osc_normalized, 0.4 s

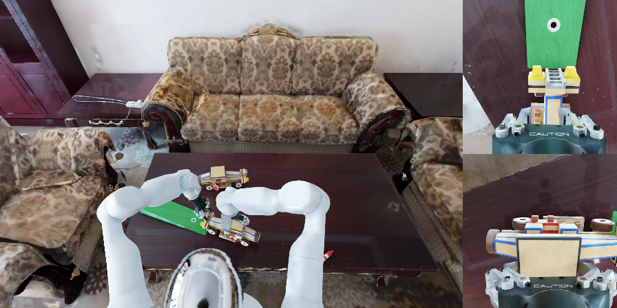R 517 -35 163, 24 -8 -97, 30 95 -1, 95. L 551 111 143, -11 -31 -95, 95 -32 0, 43. Camera -81 -59 1262, 70 4 -71, 3 -100 -3

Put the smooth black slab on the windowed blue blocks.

[-0.004, 0.012, -0.078, 0.001, -0.001, 0.001, -0.08, 0.000, 0.000, 0.000, 0.000, 0.000, 0.000, 0.14]
